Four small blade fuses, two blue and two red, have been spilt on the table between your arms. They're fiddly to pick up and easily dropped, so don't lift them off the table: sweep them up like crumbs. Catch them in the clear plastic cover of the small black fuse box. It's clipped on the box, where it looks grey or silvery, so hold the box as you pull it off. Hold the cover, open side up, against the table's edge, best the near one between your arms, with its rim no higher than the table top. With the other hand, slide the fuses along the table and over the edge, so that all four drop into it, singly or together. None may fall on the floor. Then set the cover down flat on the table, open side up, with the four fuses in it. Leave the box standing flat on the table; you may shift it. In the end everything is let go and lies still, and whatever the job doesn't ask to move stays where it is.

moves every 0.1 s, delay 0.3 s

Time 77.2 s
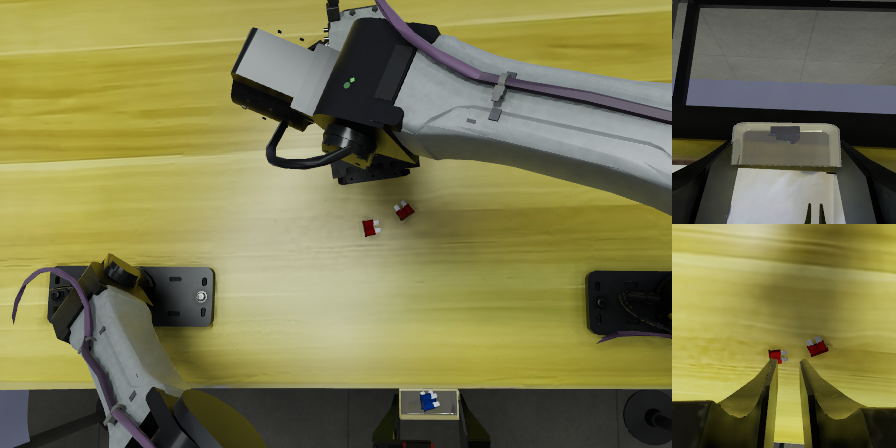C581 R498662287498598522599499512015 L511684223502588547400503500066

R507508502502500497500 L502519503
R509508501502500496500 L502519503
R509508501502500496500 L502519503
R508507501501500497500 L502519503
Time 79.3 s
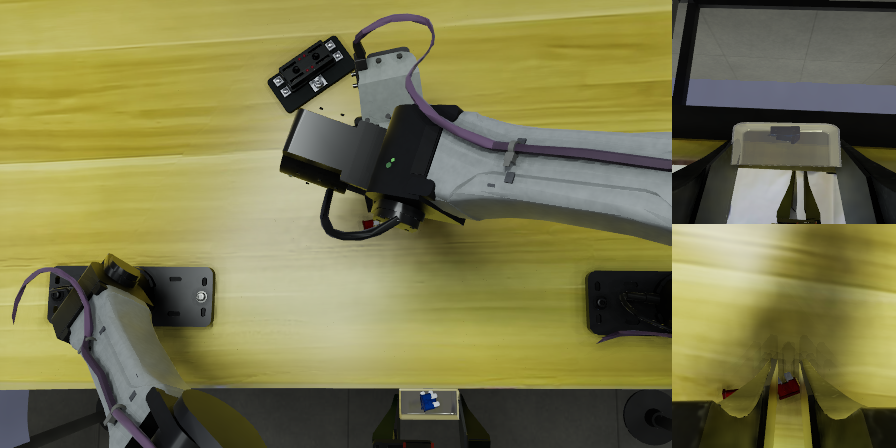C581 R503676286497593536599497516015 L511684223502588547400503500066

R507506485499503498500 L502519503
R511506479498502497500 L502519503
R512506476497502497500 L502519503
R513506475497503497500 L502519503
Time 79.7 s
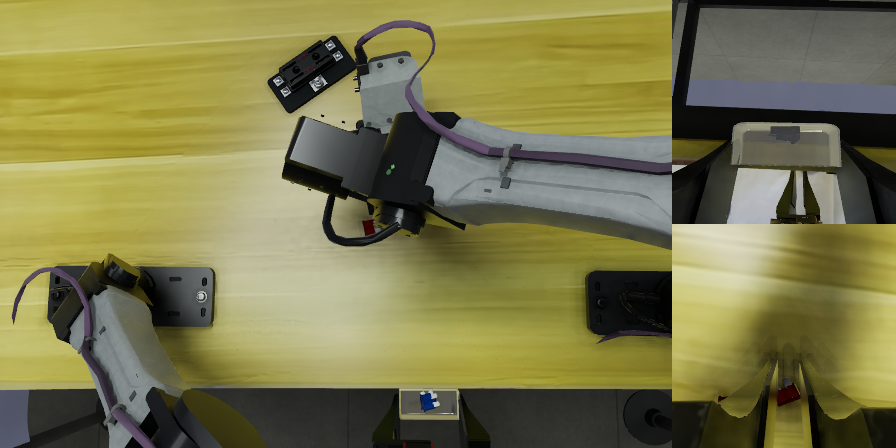C581 R504676285497592539599497516015 L511684223502588547400503500066

R513505475497503496500 L502519503
R514505474497503496500 L502519503
R514505473497503496500 L502519503
R516505473497504496500 L502519503
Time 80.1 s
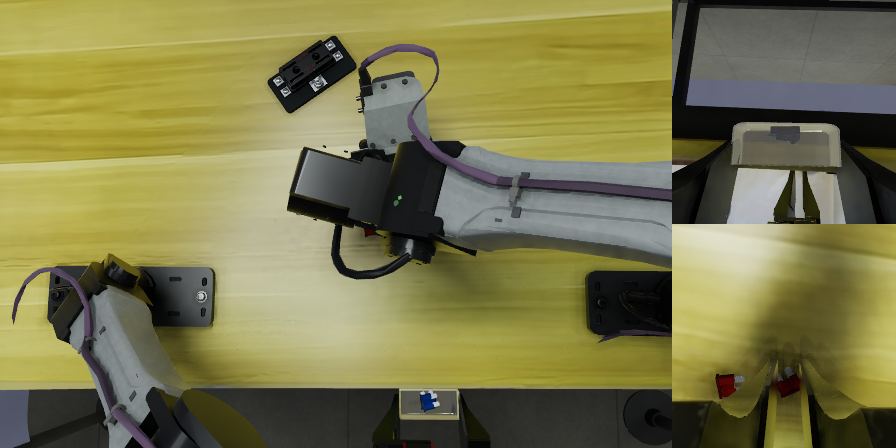C581 R504676280496592539599498517015 L511684223502588547400503500066

R516504472497504496500 L502519503
R517504472498504496500 L502519503
R517504471498504495500 L502519503
R516504471498504495500 L502519503
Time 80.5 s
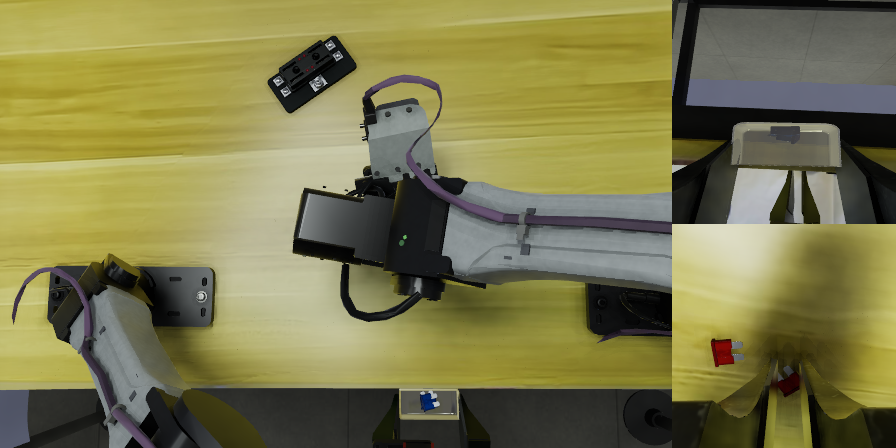C581 R506676271495592539598498517015 L511684223502588547400503500066

R516504471498505495500 L502519503
R516504472499505496500 L502519503
R516504471499505496500 L502519503
R515504471499505495500 L502519503
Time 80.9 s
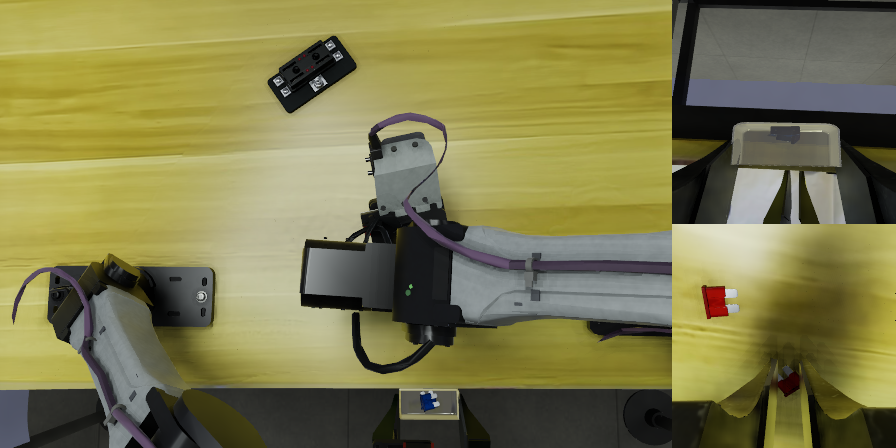C581 R507676264495592539598498518015 L511684223502588547400503500066

R513505467497505495500 L502519503
R511505464495505495500 L502519503
R511505464494506494500 L502519503
R511505465492506493500 L502519503
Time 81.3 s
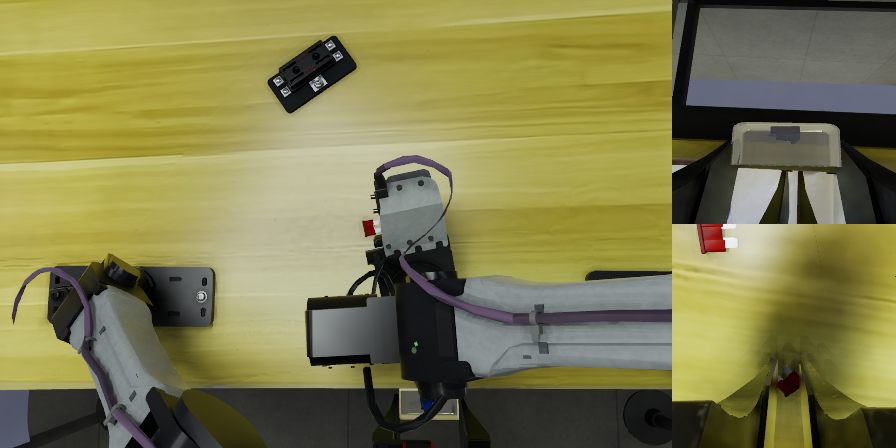C581 R508676254494592539598498519015 L511684223502588547400503500066

R511505468490506493500 L502519503
R511504469488506493500 L502519503
R510505471487505493500 L502519503
R508505471486504493500 L502519503
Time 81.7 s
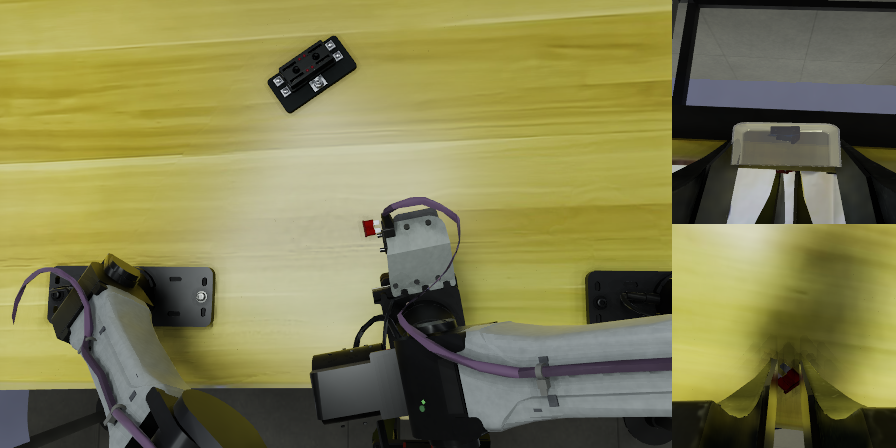C581 R509676245495594534598499518015 L511684223502588547400503500066

R506506472486504494500 L502519503
R505507472487503494500 L502519503
R504508472487503495500 L502519503
R504509472487503495500 L502519503
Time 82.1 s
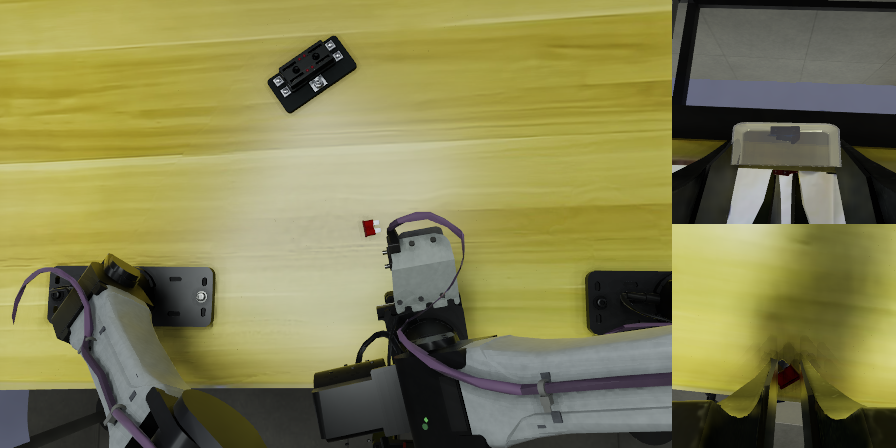C581 R510677238496597525599499516015 L511684223502588547400503500066

R503507473487503495500 L502519503
R504506474488503495500 L502519503
R507500481490502494500 L502519503
R508495487493502494500 L502519503
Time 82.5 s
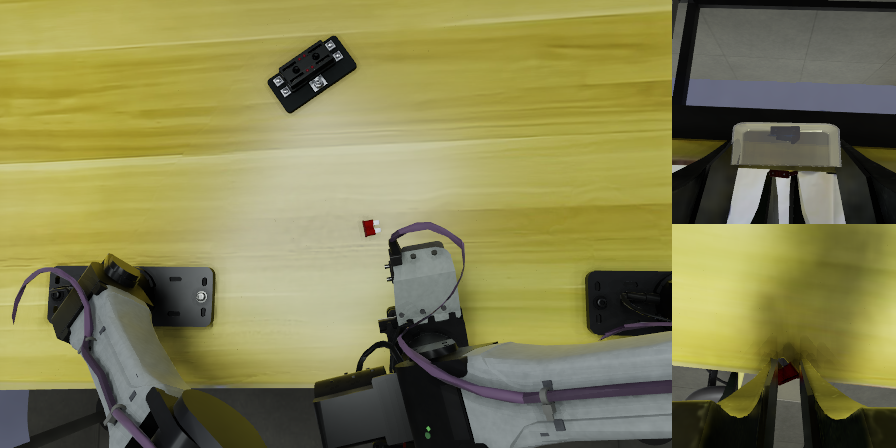C581 R511677233497599516599501516015 L511684223502588547400503500066

R507492495497502496500 L502519503
R505488502500503497500 L502519503
R498479522501501498500 L502519503
R492471541502499499500 L502519503
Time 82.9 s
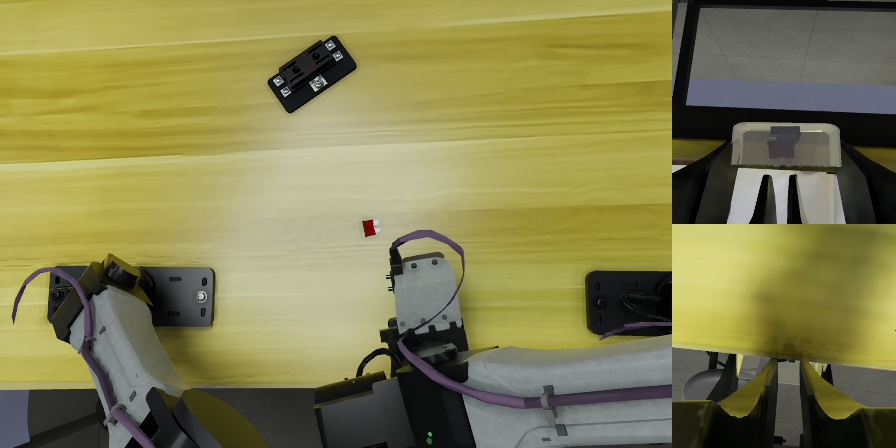C581 R511677230498599511599500516015 L511684223502588547400503500066

R480470567505496499500 L502519503
R474474581507492498500 L502519503
R467478585508488497500 L502519503
R463485583508486494500 L502519503
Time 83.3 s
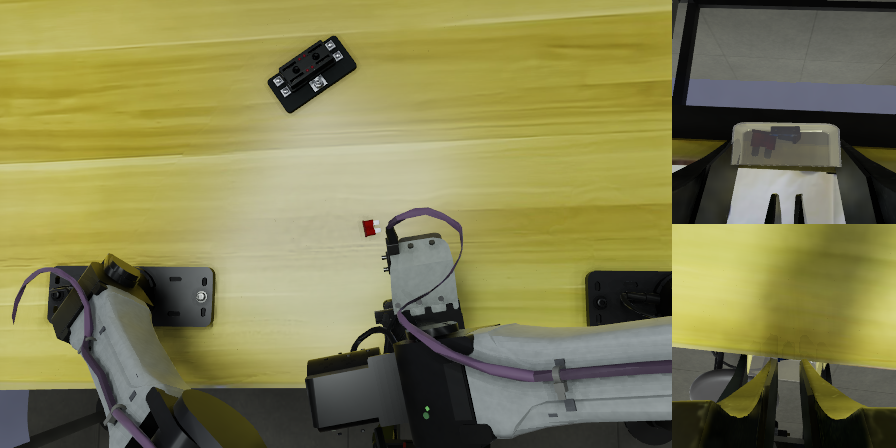C581 R507670240496599512599503514015 L511684223502588547400503500066

R461490580507485492500 L502519503
R460491578506485492500 L502519503
R476497559505487492500 L502519503
R492504539503489492500 L502519503
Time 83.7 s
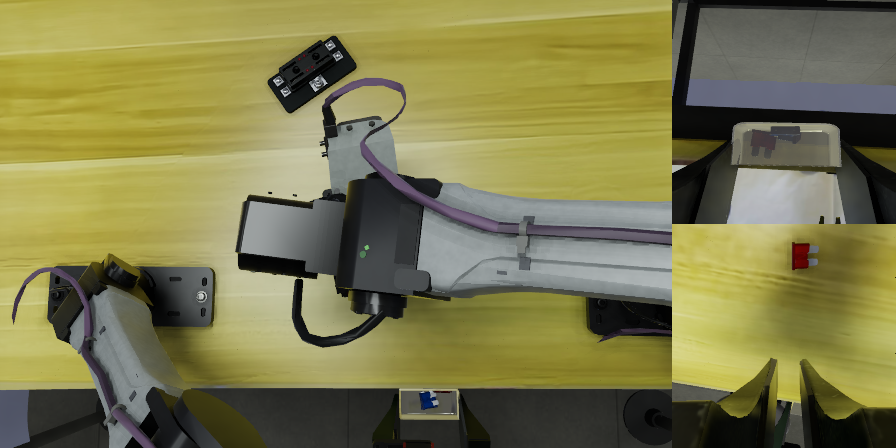C581 R488660271489597521597506522015 L511684223502588547400503500066

R515513511500492491500 L502519503
R522518497499495492500 L502519503
R524520492498497493500 L502519503
R519513492499499497500 L502519502
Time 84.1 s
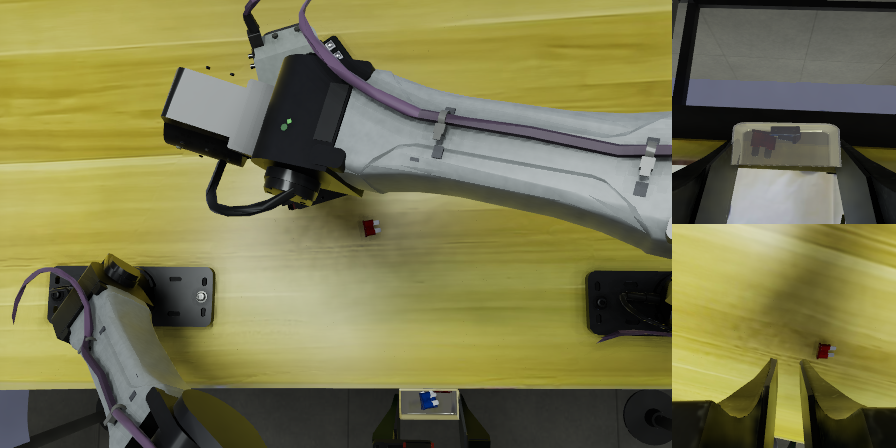C581 R483658284488596525595504531015 L511684223502588547400503500066

R507501497 L502519503
R499496500 L502519503
R496497501 L502519503
R498500500 L502519503
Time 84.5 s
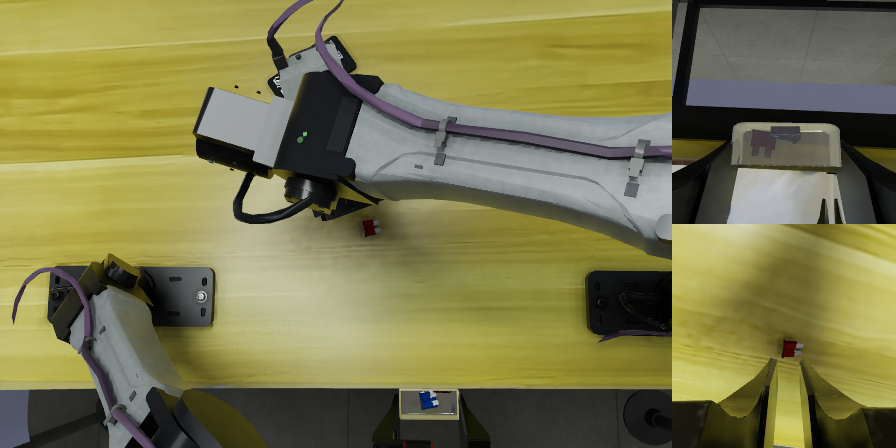C581 R491664281496597523595496532015 L511684223502588547400503500066

L502519503
L502519503
L502519503
L502519503
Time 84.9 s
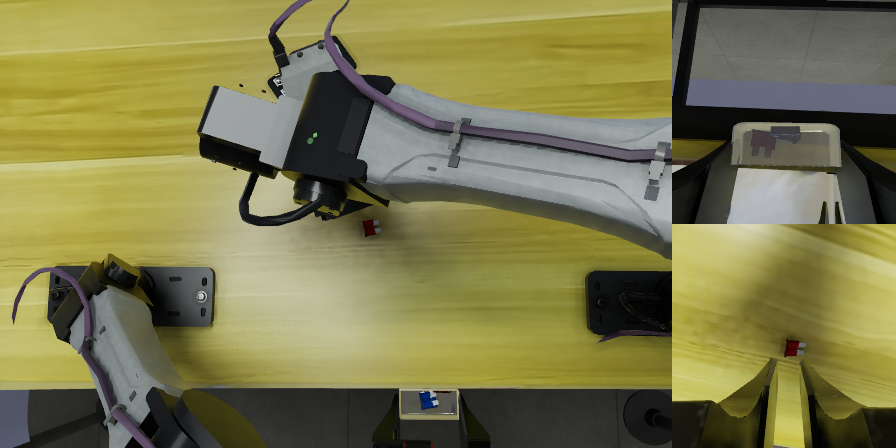C581 R490663282494597523595498532015 L511684223502588547400503500066

R500507499503503501500 L502519503
R500514499507505503500 L502518503
R500522499510506504500 L502519503
R497525500512507506500 L502519503
R494526502510506505500 L502519503
R493527504506505503500 L502519503
R492523504504504503500 L502518503
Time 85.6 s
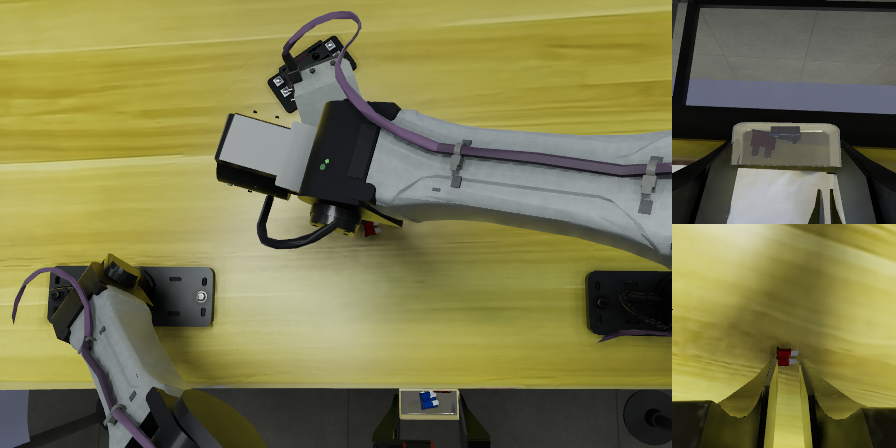C581 R494670280495595530595495531015 L511684223502588547400503500066

R495523503502503501500 L502519503
R498523501501503499500 L502519503
R498521500 L502519503
R498512497500502500500 L502519503
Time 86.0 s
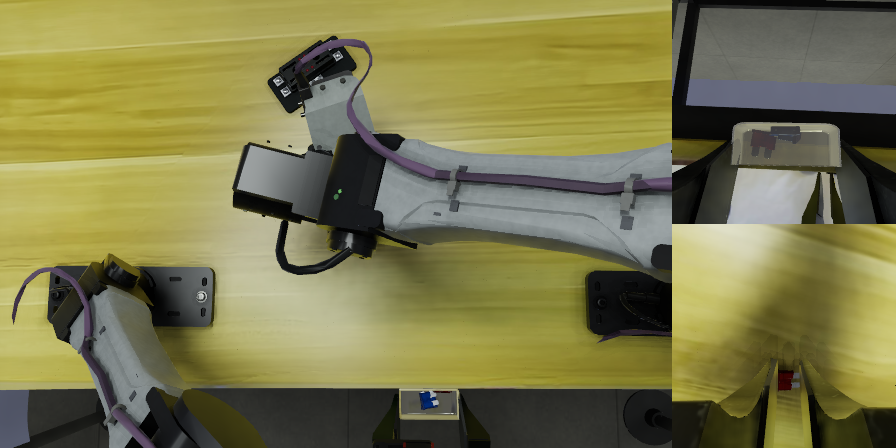C581 R493675280492593535596497528015 L511684223502588547400503500066

R499505494501502502500 L502519503
R504505488500502500500 L502519503
R508506482 L502519503
R512506478498502497500 L502519503
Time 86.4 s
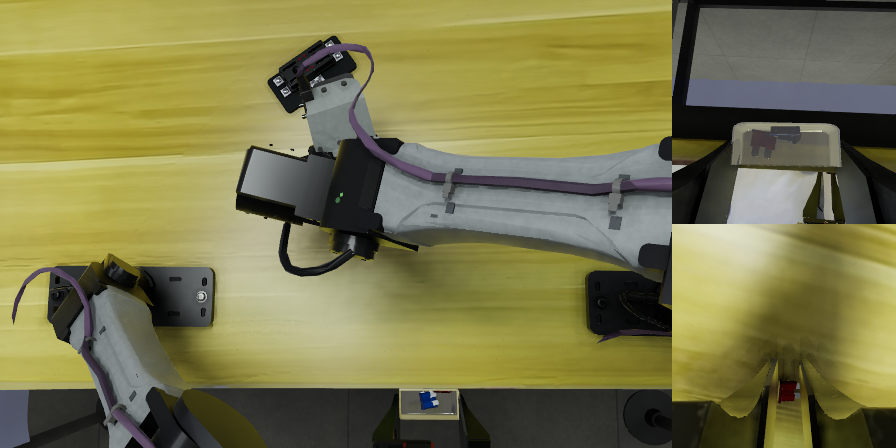C581 R492676280491592537596498528015 L511684223502588547400503500066

R516506477497502495500 L502519503
R517505477497502495500 L502519503
R518505476497502495500 L502519503
R520505474497502495500 L502519503
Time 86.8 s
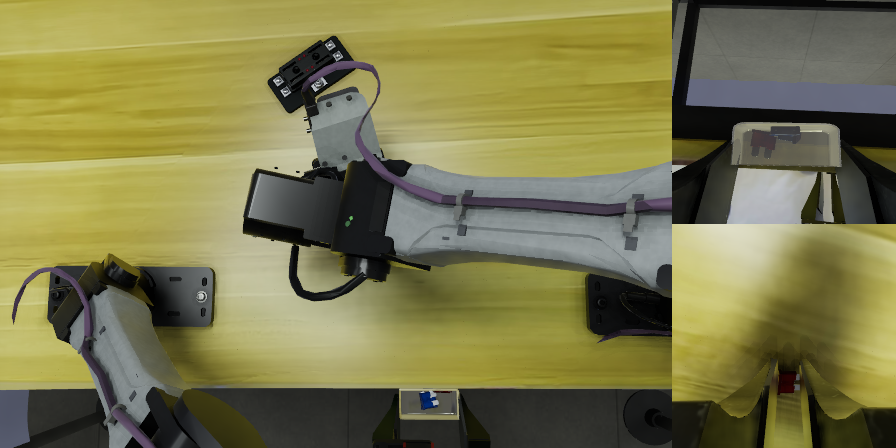C581 R493676276490592538596499528015 L511684223502588547400503500066

R519504474497502495500 L502519503
R519504474498503495500 L502519503
R519504474498503495500 L502519503
R520504474498503495500 L502519503
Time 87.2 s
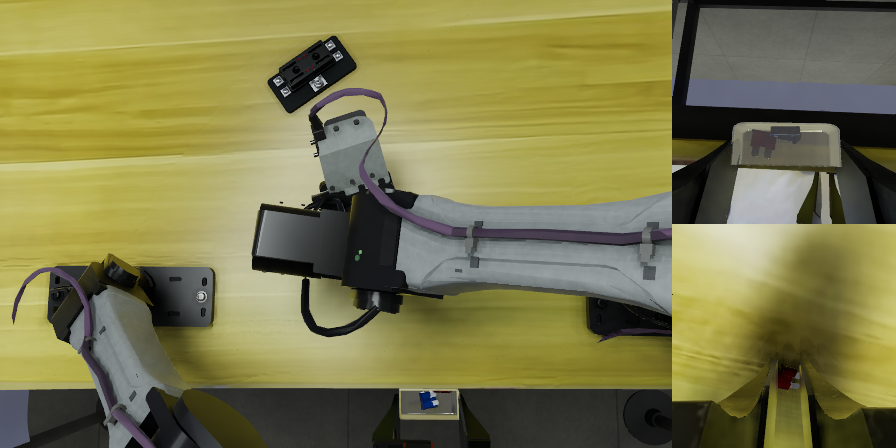C581 R496676269490592538596499529015 L511684223502588547400503500066

R520504474498503495500 L502519503
R520504474499503495500 L502518503
R520504474499503496500 L502519503
R520504474499504496500 L502519503
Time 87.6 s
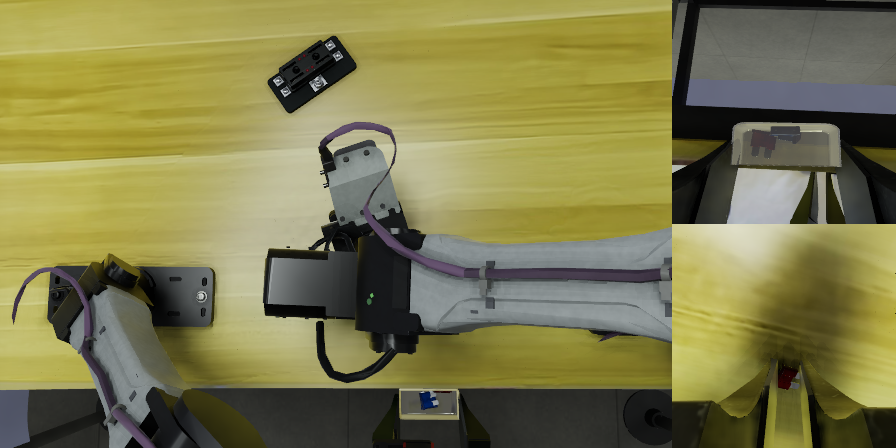C581 R498676262490592538596499529015 L511684223502588547400503500066

R521504475499504495500 L502519503
R520505472497504495500 L502519503
R522505468494504494500 L502519503
R521504467492504494500 L502518503
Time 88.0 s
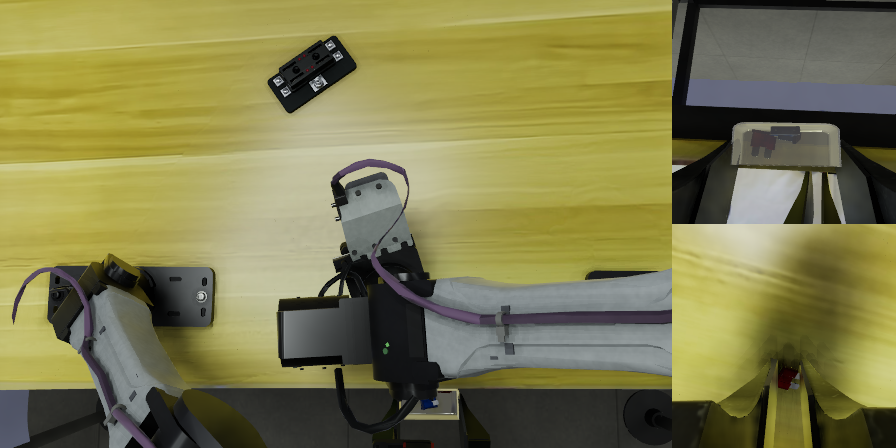C581 R501676254489592538596499530015 L511684223502588547400503500066

R519502468490504493500 L502519503
R518502470488504492500 L502519503
R518501471487504492500 L502518503
R517501471487503492500 L502519503
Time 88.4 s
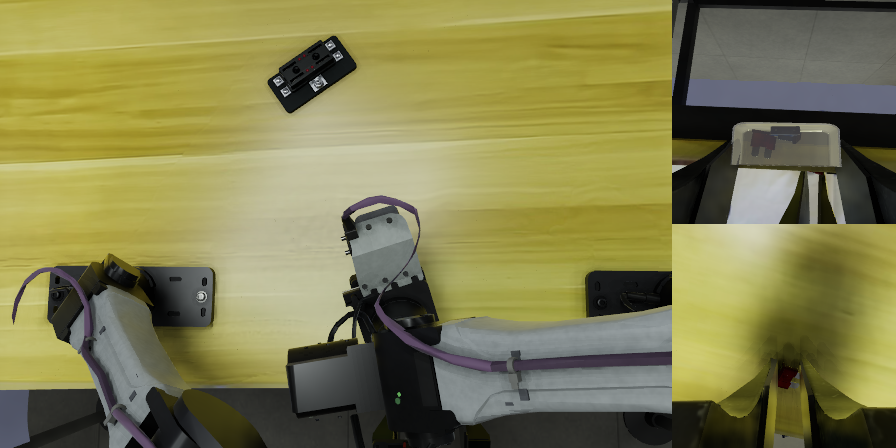C581 R503677246489593534596500529015 L511684223502588547400503500066

R517501471486503492500 L502519503
R517502474487503491500 L502519502
R517503476488503491500 L502519503
R518504478489502491500 L502519503
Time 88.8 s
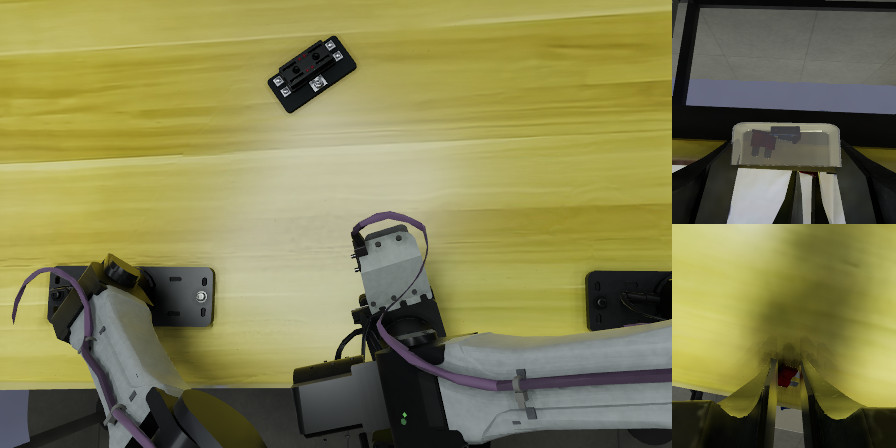C581 R506677239493596526596500528015 L511684223502588547400503500066

R518505478490502491500 L502518503
R517504479490502491500 L502519502
R517502479490503491500 L502519502
R511498483492502493500 L502519503
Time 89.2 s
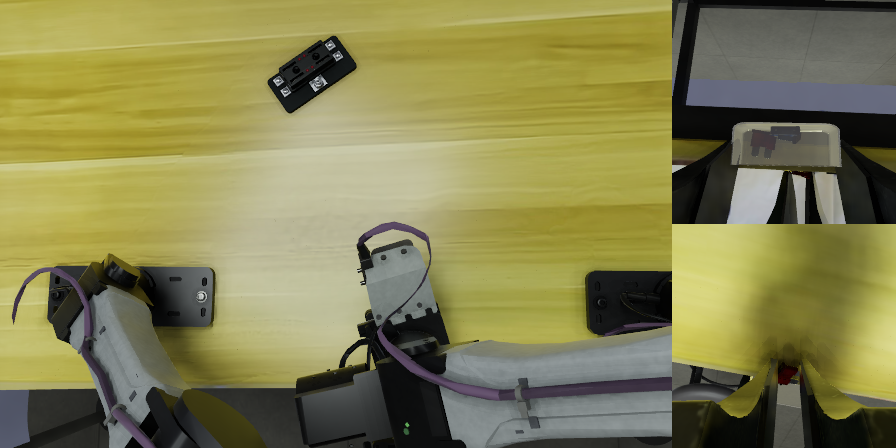C581 R507677234495598517596500528015 L511684223502588547400503500066

R506494486493502495500 L502518503
R504491494497500497500 L502518503
R503488500499499498500 L502519503
R509478515499502499500 L502519503
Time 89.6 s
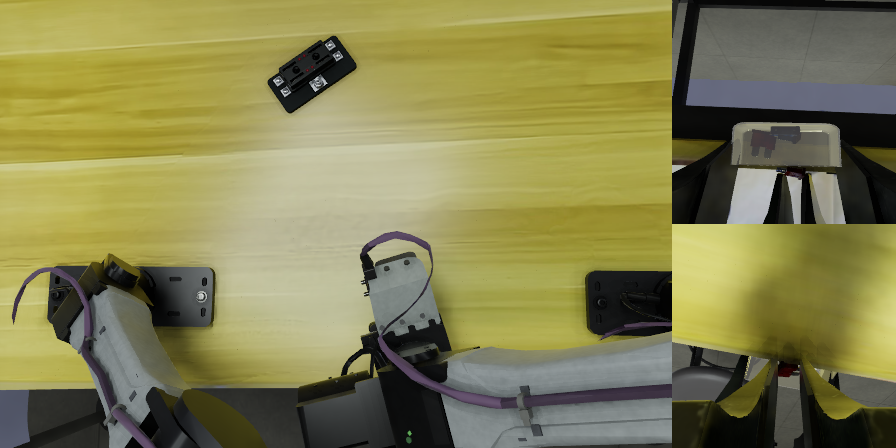C581 R509677230497599511596499528015 L511684223502588547400503500066

R516468529498505498500 L502518503
R531465549496510497500 L502519503
R547471561494514494500 L502519503
R560479563492514491500 L502519502
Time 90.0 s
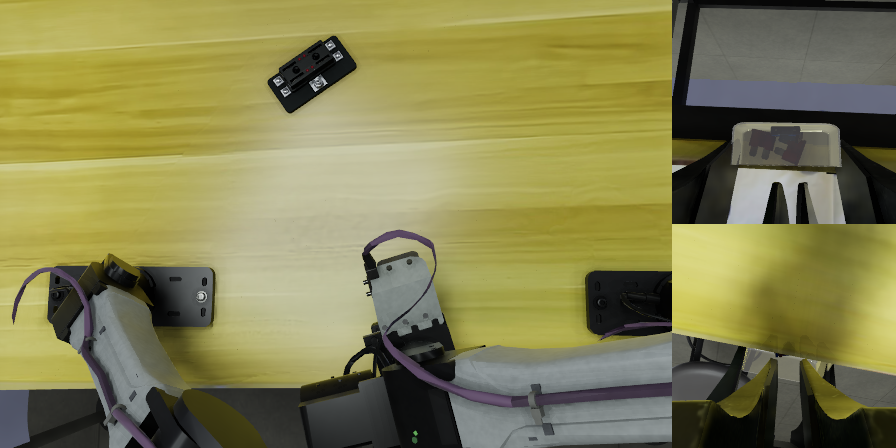C581 R509672232494599510596503526015 L511684223502588547400503500066

R563481559490513490500 L502518503
R555483547490509491500 L502519503
R549485536489506492500 L502518503
R535492515490501493500 L502518502
